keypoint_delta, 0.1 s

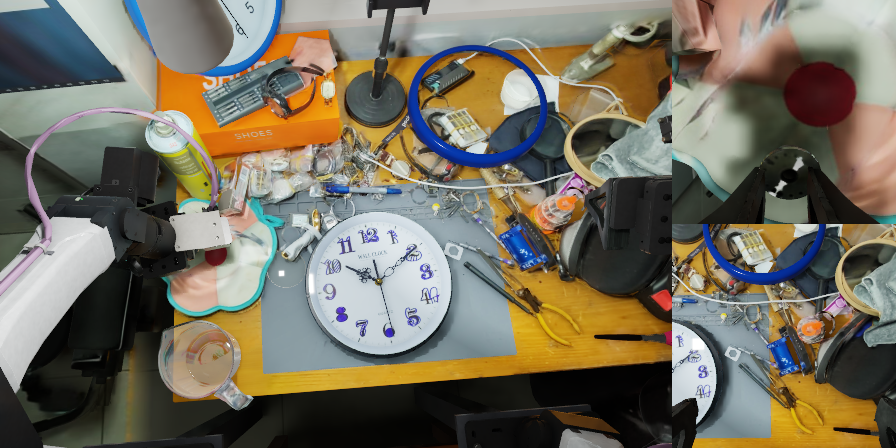R 319 449 156, -4 88 48, 100 1 7, 90. L -243 715 168, 11 99 12, 25 9 -96, 21. Camera 760, 0 96 28, 100 0 0

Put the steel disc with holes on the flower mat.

R500500500 L496500502499500515502498506
